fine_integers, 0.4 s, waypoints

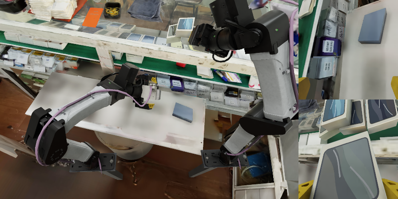R 306 -153 445, 70 13 -70, -17 -92 -34, 64. L 265 20 194, 25 -72 -65, -87 13 -48, 94. Camera -141 41 849, 50 0 -87, -3 -100 -1
30635,-15317,44549,-26457,4196,-10618,6428,26476,2001,19423,15212,-21799,11853,9368

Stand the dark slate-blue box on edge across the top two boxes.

38391,-18705,45059,-26774,3748,-14324,4659,25016,-1305,13575,15505,-22671,6782,9440
